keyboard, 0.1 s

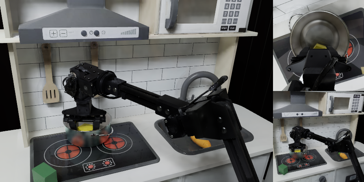R -111 311 512, -2 97 26, 100 0 5, 37. Camera 356, 2 38 93, 100 -4 0

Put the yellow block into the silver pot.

> x37
